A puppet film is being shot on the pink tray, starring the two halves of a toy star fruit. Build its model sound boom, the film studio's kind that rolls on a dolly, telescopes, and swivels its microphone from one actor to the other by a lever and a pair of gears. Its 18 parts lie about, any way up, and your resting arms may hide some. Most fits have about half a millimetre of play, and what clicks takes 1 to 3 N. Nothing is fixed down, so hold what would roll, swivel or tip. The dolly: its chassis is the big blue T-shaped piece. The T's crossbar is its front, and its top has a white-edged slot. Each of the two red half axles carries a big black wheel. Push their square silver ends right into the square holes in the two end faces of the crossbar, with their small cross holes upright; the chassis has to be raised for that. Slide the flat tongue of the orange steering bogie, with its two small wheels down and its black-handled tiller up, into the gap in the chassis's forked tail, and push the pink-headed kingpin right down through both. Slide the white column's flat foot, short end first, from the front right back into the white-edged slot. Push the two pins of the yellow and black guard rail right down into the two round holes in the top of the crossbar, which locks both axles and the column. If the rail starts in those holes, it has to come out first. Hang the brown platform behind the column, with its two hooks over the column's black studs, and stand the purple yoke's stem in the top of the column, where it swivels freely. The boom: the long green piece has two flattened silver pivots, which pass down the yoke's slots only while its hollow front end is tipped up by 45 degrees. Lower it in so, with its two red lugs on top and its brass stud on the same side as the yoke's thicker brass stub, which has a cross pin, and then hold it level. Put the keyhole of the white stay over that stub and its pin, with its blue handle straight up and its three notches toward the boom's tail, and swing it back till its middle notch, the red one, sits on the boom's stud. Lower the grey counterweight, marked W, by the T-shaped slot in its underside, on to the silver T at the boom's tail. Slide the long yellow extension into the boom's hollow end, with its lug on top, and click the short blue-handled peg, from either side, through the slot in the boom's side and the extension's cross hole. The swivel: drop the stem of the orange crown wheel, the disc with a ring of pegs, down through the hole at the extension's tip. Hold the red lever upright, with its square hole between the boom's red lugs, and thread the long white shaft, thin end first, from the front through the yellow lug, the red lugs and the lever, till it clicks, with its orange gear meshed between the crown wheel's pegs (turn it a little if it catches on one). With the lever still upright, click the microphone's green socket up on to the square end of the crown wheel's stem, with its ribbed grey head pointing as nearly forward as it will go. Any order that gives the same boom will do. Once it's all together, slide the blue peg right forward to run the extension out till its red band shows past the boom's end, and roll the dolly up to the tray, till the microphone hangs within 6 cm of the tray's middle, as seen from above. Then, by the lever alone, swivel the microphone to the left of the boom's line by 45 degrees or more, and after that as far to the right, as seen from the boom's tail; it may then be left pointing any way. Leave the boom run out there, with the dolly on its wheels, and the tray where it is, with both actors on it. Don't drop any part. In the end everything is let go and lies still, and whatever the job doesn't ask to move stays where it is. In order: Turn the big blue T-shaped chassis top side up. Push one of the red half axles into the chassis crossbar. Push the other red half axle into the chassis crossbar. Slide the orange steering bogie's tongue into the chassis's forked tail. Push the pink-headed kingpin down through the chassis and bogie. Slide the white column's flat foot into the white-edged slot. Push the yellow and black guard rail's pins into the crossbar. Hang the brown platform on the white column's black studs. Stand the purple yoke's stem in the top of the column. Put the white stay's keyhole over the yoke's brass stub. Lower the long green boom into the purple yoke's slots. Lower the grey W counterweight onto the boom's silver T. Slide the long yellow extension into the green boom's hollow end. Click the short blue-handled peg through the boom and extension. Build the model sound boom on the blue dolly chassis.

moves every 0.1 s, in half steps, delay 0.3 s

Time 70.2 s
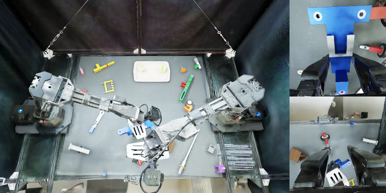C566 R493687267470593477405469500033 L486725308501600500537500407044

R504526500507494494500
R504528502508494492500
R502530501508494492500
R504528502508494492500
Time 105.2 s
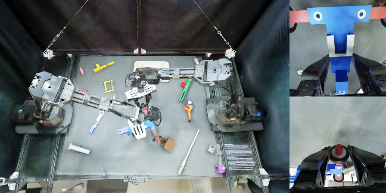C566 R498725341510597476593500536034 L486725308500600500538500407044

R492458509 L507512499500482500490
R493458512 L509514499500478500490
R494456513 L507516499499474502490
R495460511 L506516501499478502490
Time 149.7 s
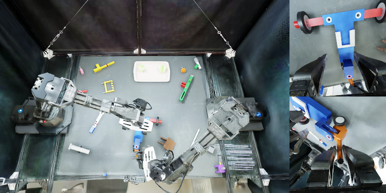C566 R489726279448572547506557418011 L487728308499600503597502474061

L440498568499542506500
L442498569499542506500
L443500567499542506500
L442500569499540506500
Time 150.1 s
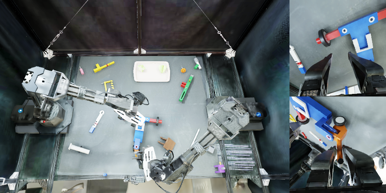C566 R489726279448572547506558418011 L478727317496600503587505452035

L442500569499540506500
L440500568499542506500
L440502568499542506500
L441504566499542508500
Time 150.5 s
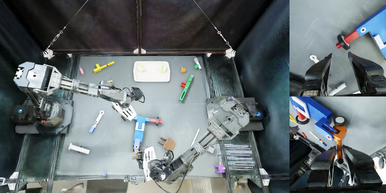C566 R489726279448572547506558418011 L467727329492600504567508426035

L441504566499542508500
L439504565499540506500
L439504565499542506500
L439504565499542506500
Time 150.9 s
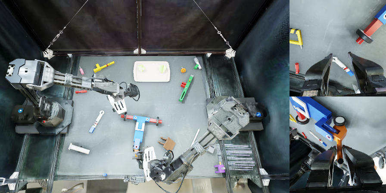C566 R489726279448572547506558418011 L458727340489599505543510410035

L439504565499542508500
L439506565501540507500
L437506564501540507500
L438506563499542508500
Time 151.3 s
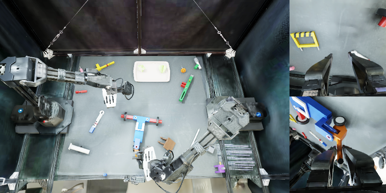C566 R489726279448572547506558418011 L448727350487599508515510402035

L437506564499542508500
L438506563499542508500
L436508562499540508500
L435508559499540508500
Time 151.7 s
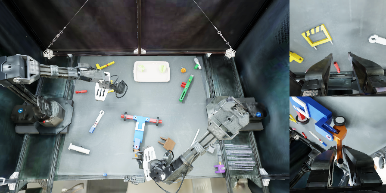C566 R489726279448572547506558418011 L440728360486598511490510401035

L434510561499540508500
L436508562499542508500
L437510560499542508500
L436510557499540508500
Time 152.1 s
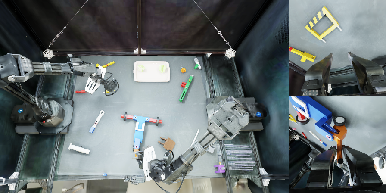C566 R489726279448572547506558418011 L429728372485598515459508409035

L436510557499540508500
L436510557498542510500
L439512554497538507500
L454510535498524506500
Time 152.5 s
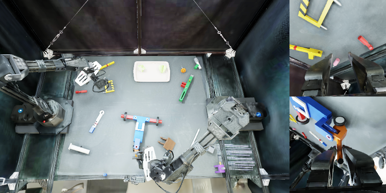C566 R489726279448572547506558418011 L421728382486597518437506423035

L460510526498518506500
L466510524498520506500
L466510524496518505500
L467512521497514503500
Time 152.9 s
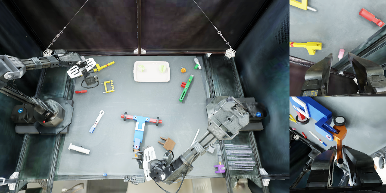C566 R489726279448572547506558418011 L412728392487597521420503440035

L477512508497508503500
L481514505
L483516504
L482518505
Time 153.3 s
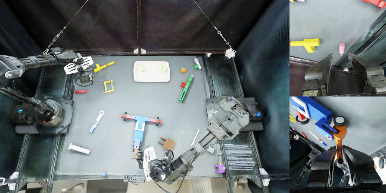C566 R489726279448572547506558418011 L408728396488597523413501451035

L480520507
L478522506495498502500
L482520505
L485520500495496502500
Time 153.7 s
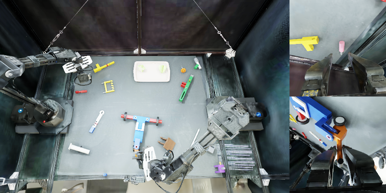C566 R489726279448572547506558418011 L406729399489596524412501453035

L489518495495496502500
L492516494495498502500
L490514493495498502500
L489514495497498503500
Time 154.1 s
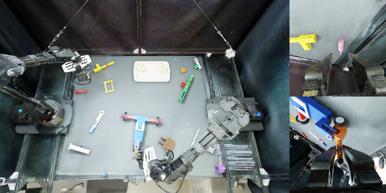C566 R489726279448572547506558418011 L405730400489596524412501453035

L492514494497496503500
L492512494
L495508496
L497506497
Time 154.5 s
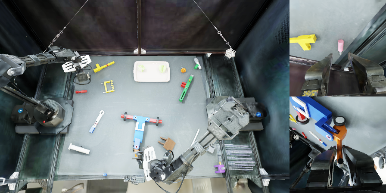C566 R489726279448572547506558418011 L404730400488597523412501453035

L498502499
hold
hold
hold
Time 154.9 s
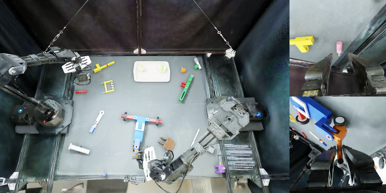C566 R489726279448572547506558418011 L404732399487597522412500452035

L496516505500502500500
L493532510500504500500
L494528508
L497526507
L498526506
L498524506
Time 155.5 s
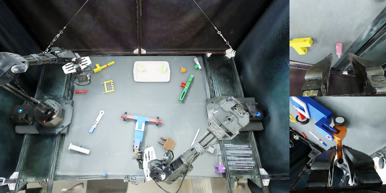C566 R489726279448572547506558418011 L403735400488597522412500452035

L497516503
L499512502
L498514504
L497516503
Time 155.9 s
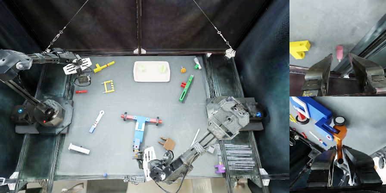C566 R489726279448572547506558418011 L402739401488597522412499453035

L498516504
L498514504
L499510502
L500506500
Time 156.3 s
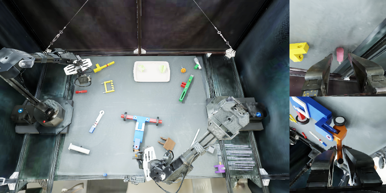C566 R489726279448572547506558418011 L402741402488597522412499453035

hold
hold
L499504497
hold
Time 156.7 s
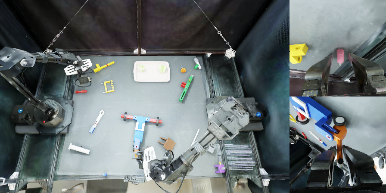C566 R489726279448572547506558418011 L402743402488597522412499453035

hold
hold
L499502497
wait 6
L498502499500500500466
L499504497500500500466
L501502498500500500480
L502502496498500499486
L501502498500502500486
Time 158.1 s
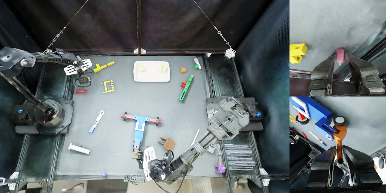C566 R489726279448572547506558418011 L402743403487597523411499453018

L501502498500500500486
L502490496
L503478499
L502468496
L506458502
L508466508
L510476511
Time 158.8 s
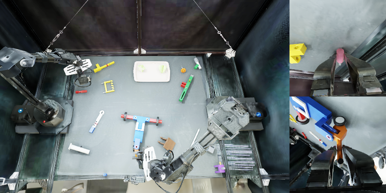C566 R489726279448572547506558418011 L401742402487597521412498453015

L510484511
L510484511
L510484513
L509484510
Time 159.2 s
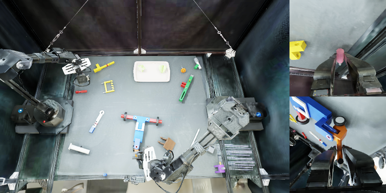C566 R489726279448572547506558418011 L400739401486597520412498452015

L508488508
L505494504
L503496503
hold
hold
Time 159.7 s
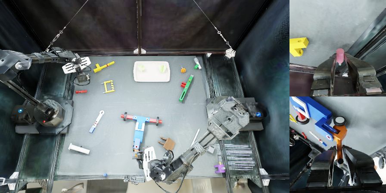C566 R489726279448572547506558418011 L401737402487597522412499453015

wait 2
L504488495
L508478491
L522474470494502499490
L536476452488504497490
L545482437480506496490
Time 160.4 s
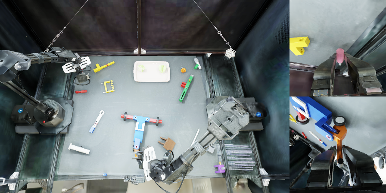C566 R489726279448572547506558418011 L402736402487597523412499453015

L549484432476508496490
L550488430471508496490
L534490452479504498490
L534490452479504498490
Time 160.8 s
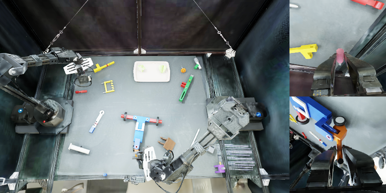C566 R489726279448572547506558418011 L407732396489598517411498455015

L540490443477506497490
L549490432474508495490
L539492449480506496490
L537492449479504498490
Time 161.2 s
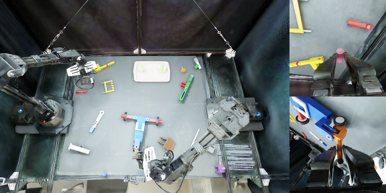C566 R489726279448572547506558418011 L415730385491600503409493460015

L539492440475504498490
L548492429471508496490
L536496448477506499490
L536496448477506499490
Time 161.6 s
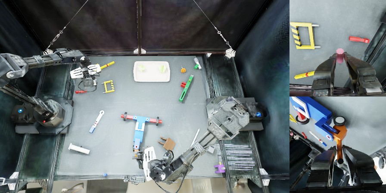C566 R489726279448572547506558418011 L422728375494599491407491465015

L541494441475506498490
L548492429470508498490
L536496446477506499490
L534494447477506499490
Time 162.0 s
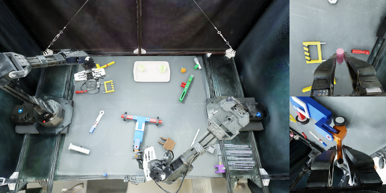C566 R489726279448572547506558418011 L429726366496597478405489470015

L539494440475506498490
L548490429470508498490
L535494445478506499490
L536494446477506499490
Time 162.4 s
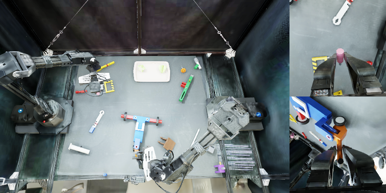C566 R489726279448572547506558418011 L435725358497594467404488475015

L541492441475506498490
L548492429470506498490
L535494445477506499490
L536492446477506499490
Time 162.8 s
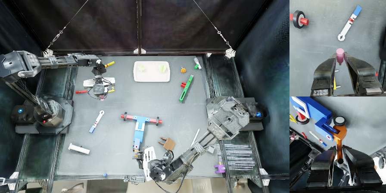C566 R489726279448572547506558418011 L444723347497588453403487482015

L541490441475506498490
L548488429470508498490
L535492443477506499490
L535492445477506499490
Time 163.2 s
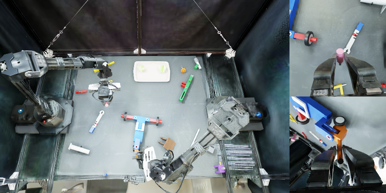C566 R489726279448572547506558418011 L451721337497581442402487487015

L541490441473506497490
L550486430471508496490
L535490445477506499490
L536488446477506499490
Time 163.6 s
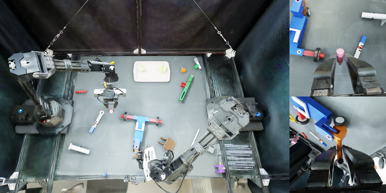C566 R489726279448572547506558418011 L458719328496573432401488493015

L542486442475506498490
L549486432470508498490
L535488445477506499490
L534488447477506499490
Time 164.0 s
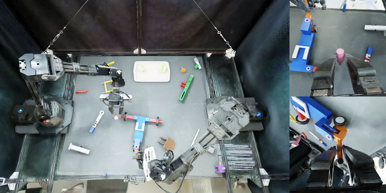C566 R489726279448572547506558418011 L464718319494565424401489498015

L540486443473506497490
L548484434471506496490
L535486445477506497490
L536486446477506497490
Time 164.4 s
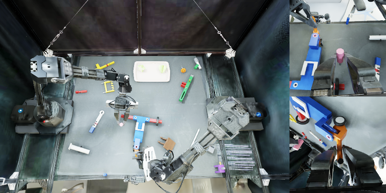C566 R489726279448572547506558418011 L472716308492553415400491504015

L542484444473506497490
L545484441473506497490
L533486449477506499490
L530490456483504499490
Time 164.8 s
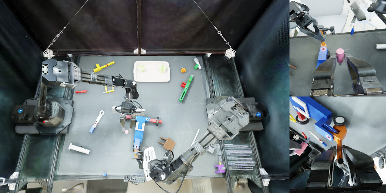C566 R489726279448572547506558418011 L479714299489541410401494509015

L527492464486504498490
L526494470489502500490
L520492474489502500490
L516492479491500501490
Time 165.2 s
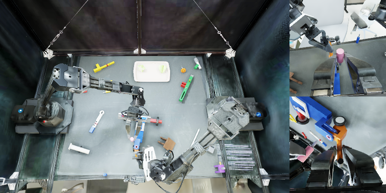C566 R489726279448572547506558418011 L485713290486531406401497513015

L510492487494500499490
L508500492
L507504494
L505508493
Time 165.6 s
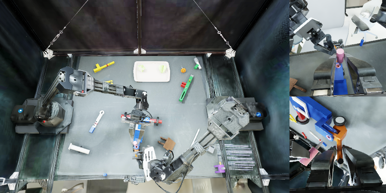C566 R489726279448572547506558418011 L488713286485528405401499515015

L505510493
L504508495
L503500497
L503496497
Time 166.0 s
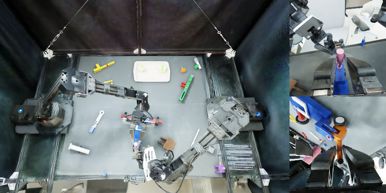C566 R489726279448572547506558418011 L489715285485527405401498515015

L503494497
L503494497
L503494497
L503494499
hold
